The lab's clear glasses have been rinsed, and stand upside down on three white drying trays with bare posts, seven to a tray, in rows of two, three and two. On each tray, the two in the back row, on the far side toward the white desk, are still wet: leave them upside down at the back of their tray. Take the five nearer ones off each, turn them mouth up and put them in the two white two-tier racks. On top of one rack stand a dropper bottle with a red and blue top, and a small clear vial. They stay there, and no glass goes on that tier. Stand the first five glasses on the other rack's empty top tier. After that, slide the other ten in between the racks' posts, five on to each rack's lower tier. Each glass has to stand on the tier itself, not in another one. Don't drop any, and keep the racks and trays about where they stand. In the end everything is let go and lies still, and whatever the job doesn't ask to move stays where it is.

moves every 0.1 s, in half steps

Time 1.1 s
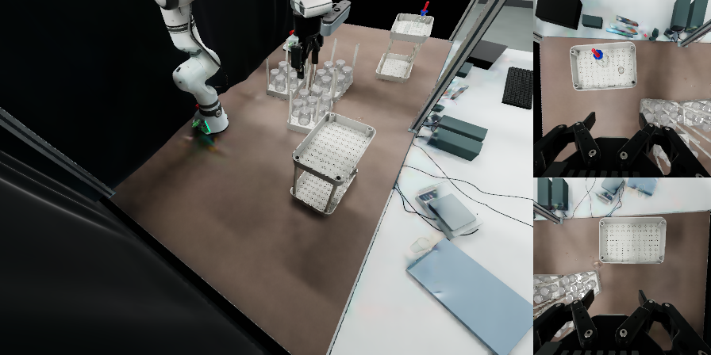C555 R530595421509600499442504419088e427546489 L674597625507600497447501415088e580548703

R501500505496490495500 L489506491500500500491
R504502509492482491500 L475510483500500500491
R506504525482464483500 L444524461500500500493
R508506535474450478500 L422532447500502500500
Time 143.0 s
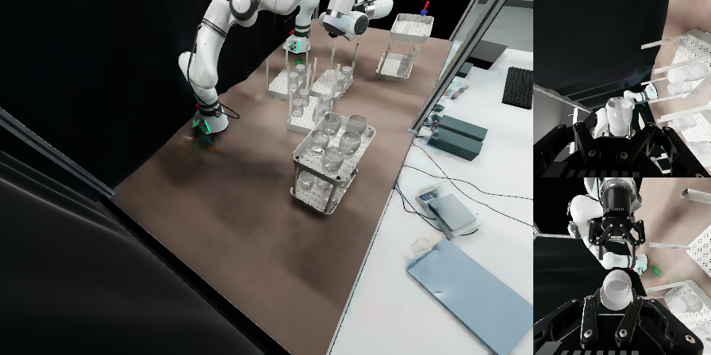C555 R579619591483526595505596474060e474580528 L588622608404497473505596474088e626579735

hold
hold
hold
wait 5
L485500494
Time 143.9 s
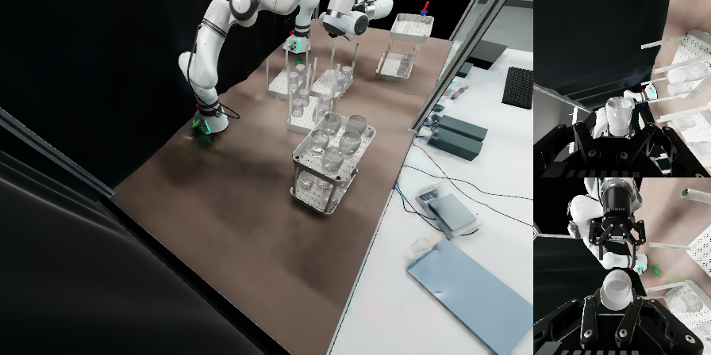C555 R579619591483526595505597474060e474580528 L588622608404498473505597475088e626579734

L471500490
L441498482
L424498479
L432498481
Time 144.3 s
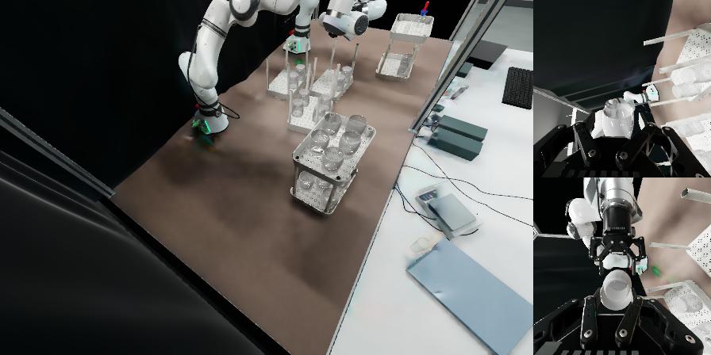C555 R579619591483526595505597474060e474580528 L576622604404498473505597475088e625577733

L452498486
L484496495499498502460
L496498500499498502460
L500500500499498502460
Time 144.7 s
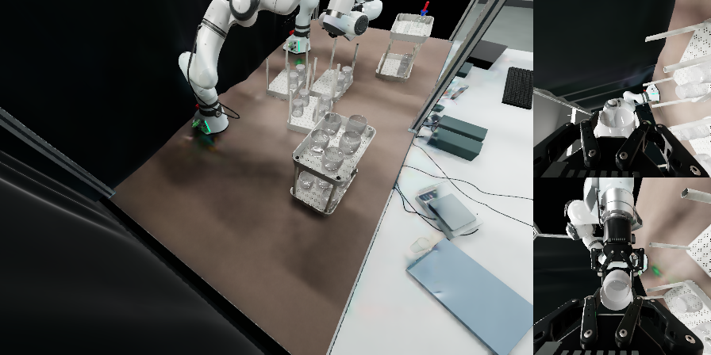C555 R579619591483526595505597474060e474580528 L573622603404498472505597475072e624576732

L499498502499500502460
L497498501497500501460e495494497
L497498501498500499460e495494497
R501500498500500500520 L497498501498500499460
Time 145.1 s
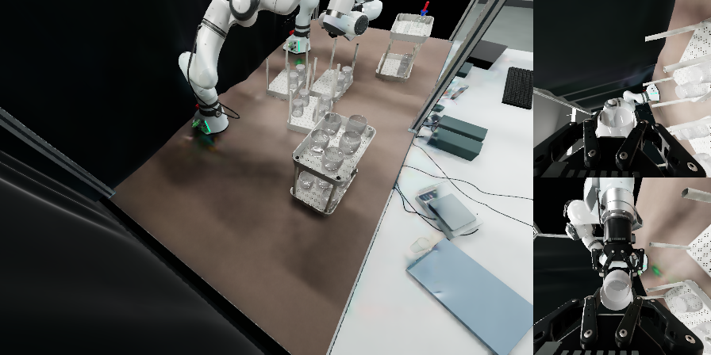C555 R579619591483526595505597474060e474580527 L573622603404498472505597475068e624576732

R502500497502500501520
R505496484500500500520 L508500509
R504496473499500502514 L522502518
R496500444490504501500 L555508532504490509490
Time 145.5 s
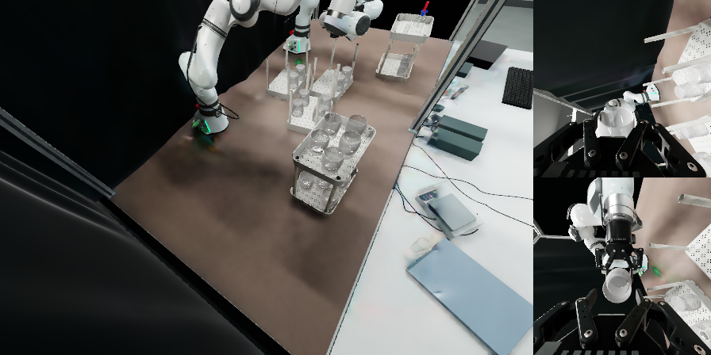C555 R580618587484526595504596474080e474578526 L575623605404497471504597475068e623576734

R487506423484508500500 L576512540507480516490
R460518410470516499500 L594518537513462529490
R442534413461524500500 L599520528518450536490e469502581
R424548412451528497500 L602530524520444542490e464498574
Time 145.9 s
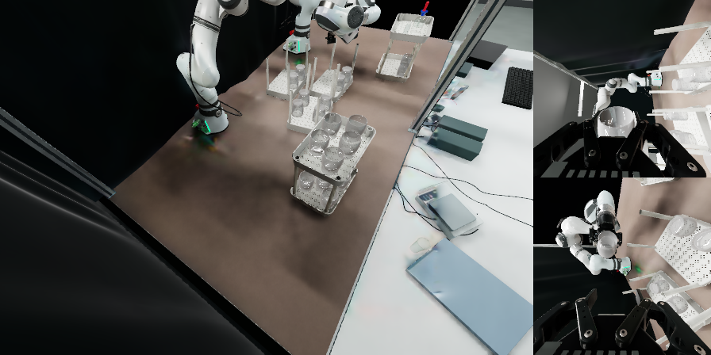C555 R573622568496547588499588453080e461566526 L595627612419482444489598484068e620578749

R419550404447530495500 L600534526519446539490
R418550394441524498500 L604542528518448541490
R415548395439516501500e387450499 L606548529519450543490
R424548396438496508500e439488529 L605556534517452547490
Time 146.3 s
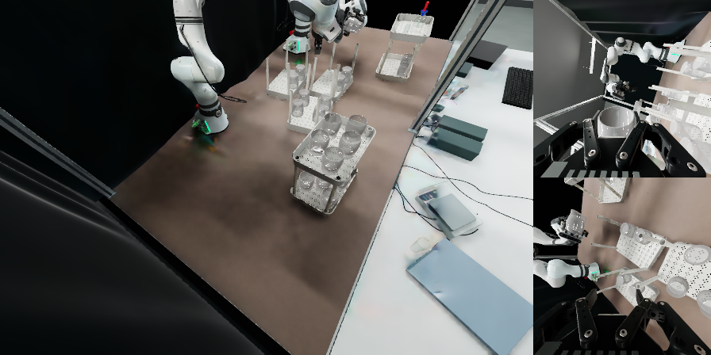C555 R557631547507578562492562422080e439553525 L618637618454471416463592489068e613580761

R426554389436480514500 L608560533514450548490
R429560384439470518500 L606566536509452549490
R429552387444466513500 L605572538506452550490e499536530
R432548393448464514500 L602576539503452550490e505544526
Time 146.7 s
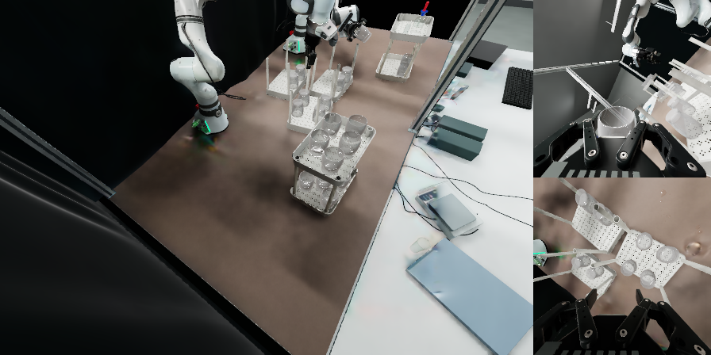C555 R543643523489597523506524403080e437556535 L640651626498468405437574476068e612589770

R436548400452464514500 L601576538502452548490
R452558423463472511500 L594572534498452547490
R464566442473480507500 L594574537497450549490
R480584470486490504500 L587568534496452551490
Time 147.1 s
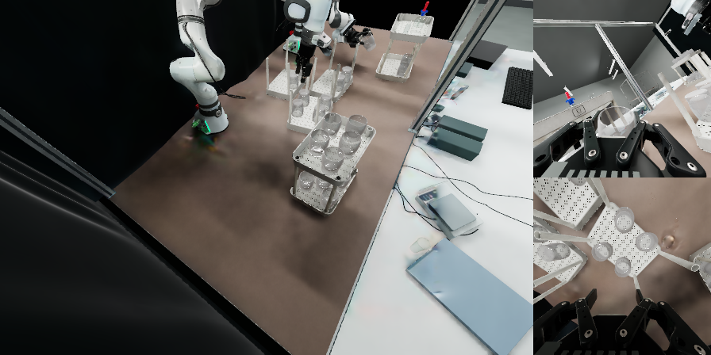C555 R534655510480598497523502403080e436560543 L660667634542475413427548451068e613600776

R493594484492496502500e520514509 L580564530496454551490
R501572494e521508500 L574556527495456553490e509534505
R503544495 L569552524494458554490e510526499
R502512501 L559540518496462551490
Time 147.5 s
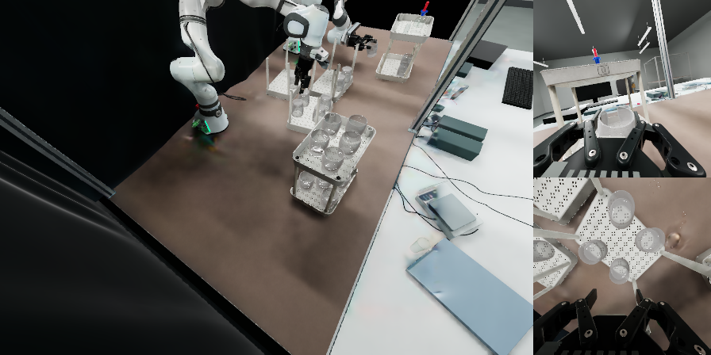C555 R533668508480598495523500403080e439562544 L675679640573495432434517427068e614608778

R501506498 L550532513494468550490
L533520510494478534490
L524512507497486521490
L511506504499494509490
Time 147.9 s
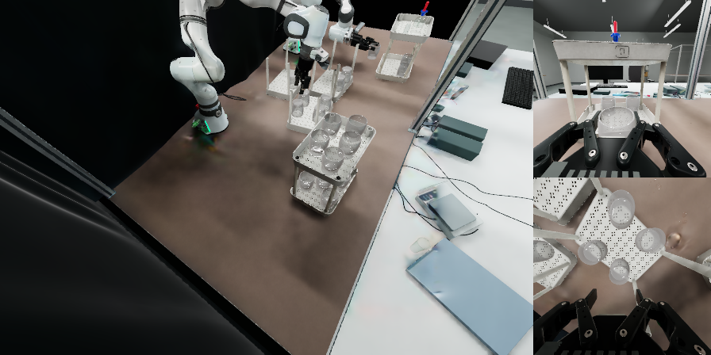C555 R533668508480598495524500403080e439562544 L681683642582510443443501418068e615610777

L504498500
hold
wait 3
R498514499 L511498493
R498530499 L521500487
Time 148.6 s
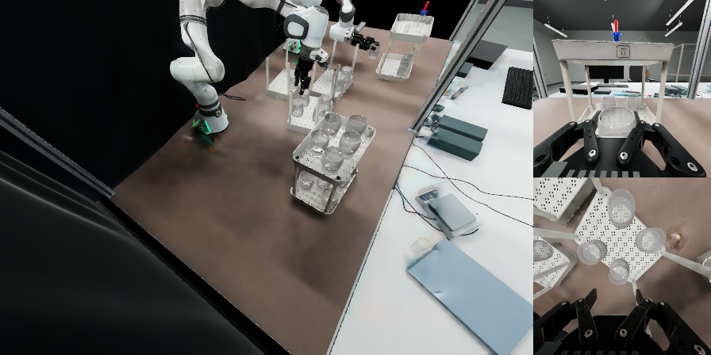C555 R533670508480598495524500403080e440563544 L683683642582511444443501418068e616610776

R498564499 L547502467
R501584498 L563502451
R501580498 L573502443e547534455
R503558499 L572504445e544534456
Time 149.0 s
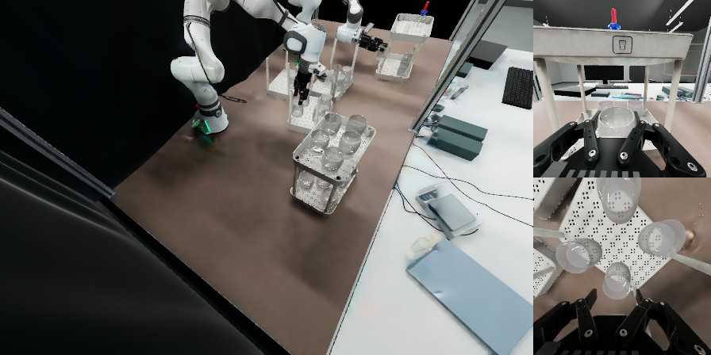C555 R533685508479598494524499403080e445567547 L695682633582510444443501418068e623613769

R502536504 L569510452
R502530501 L568514454
R502518501503500499460 L562526453
R503504502503500499460 L558538455
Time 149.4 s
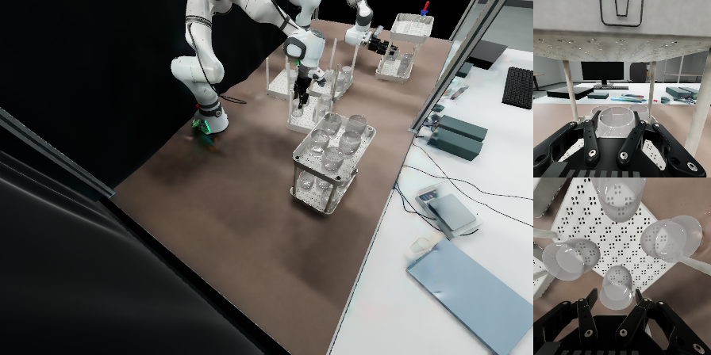C555 R533690508480598495524500403072e447569548 L708685624582511444443501418068e631619760

R502496501500500500460 L551546465
R501498503500500500460 L547542467
R499484502500500500460 L529532478
R499468502500500500460 L514530487
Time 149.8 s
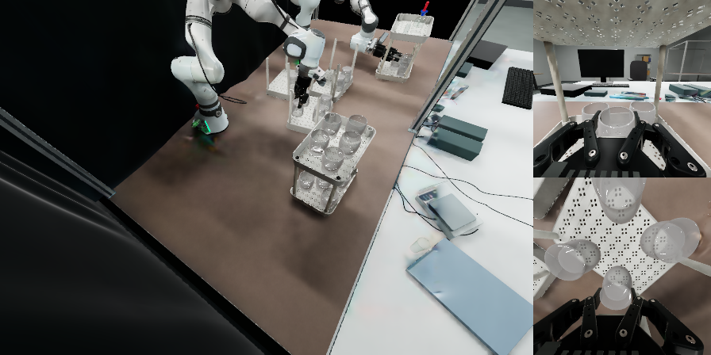C555 R533689508480598495524500403060e446568547 L716693618582511444443501418068e635624752

R499424502500500500460 L502518497
R499392502 L502508501
R499362502 L502500501498500499514
R496354500 L500502500498500499513e502486492
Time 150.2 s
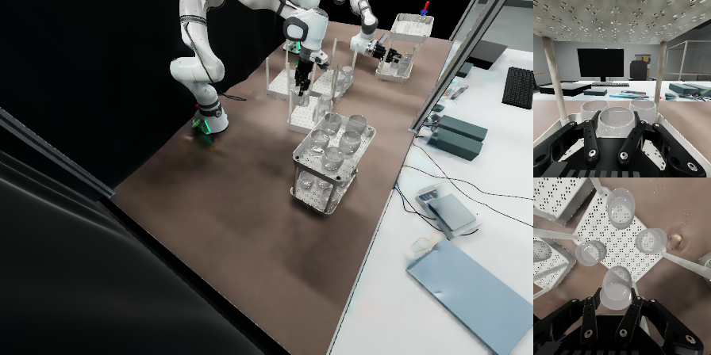C555 R534667508481598495524500403060e439562543 L716695618582510444443500418071e635625752

R499352506502500504490 L489500507500500500513e499482502
R504354514505500503490 L476496514500500500507
R519364534516502505490 L448488534
R528372551524502507490 L428486555
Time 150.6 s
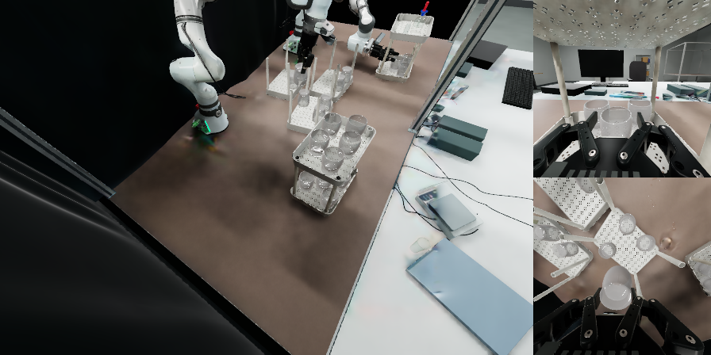C555 R536639513479598503524508403060e436557536 L710693622582510443443500418082e633622755

R546396580536502509490 L410482568
R561416594544502512490 L409480569
R572450614555504513490 L406474558500506496500
R578470617556502514490 L404468550501510491500
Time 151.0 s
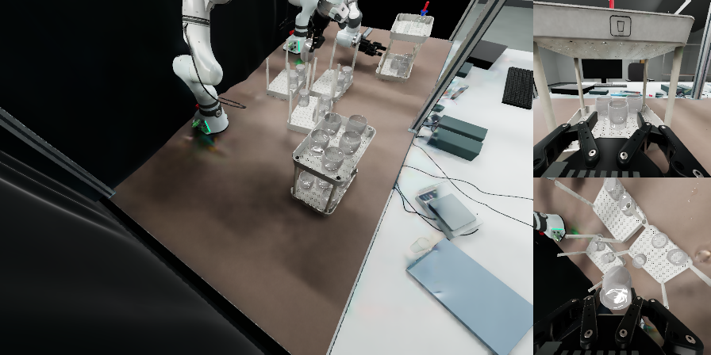C555 R548624533472589537520543412060e452559525 L691688634580509441441502419082e623616770

R581482623559502514490 L405452528500526477500e444468556
R577480626558500515490 L406438506499540462500e451470543
R578474624559502514490 L410434487497548454500
R578474620559502514490 L411430483497550454500
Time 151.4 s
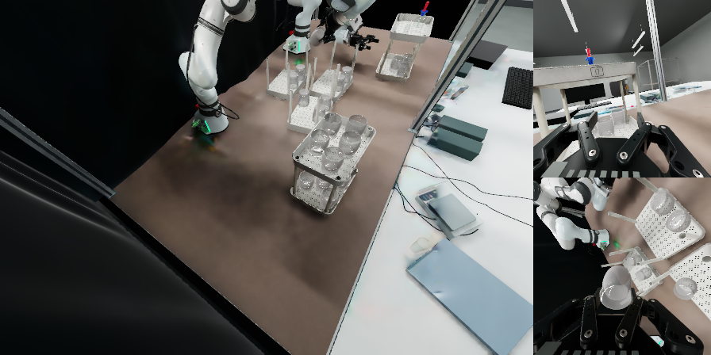C555 R564621559465562570513578438060e473575520 L672674635560488421424521439082e614609778

R577476621559504514490 L404426474493550452500
R575478622556502514490 L406428478492548449500
R557486612543500509490 L402428478488546449500
R542490603531500506490 L398428476487546451500
